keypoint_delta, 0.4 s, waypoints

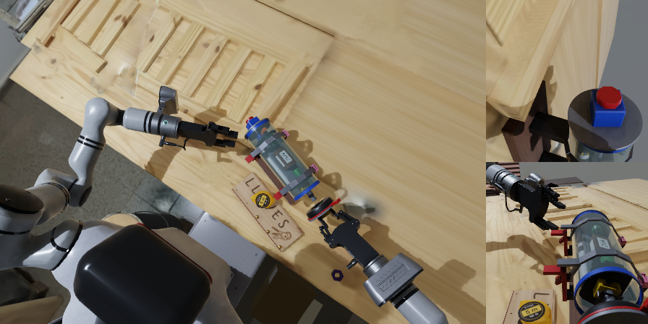R 145 647 -11, -53 49 69, 79 0 61, 30. L -97 624 191, 96 23 -17, 26 -94 21, 44. Camera 763, -10 97 20, 99 10 0

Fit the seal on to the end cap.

R500500500523500518476500482 L532522553501496500499505501
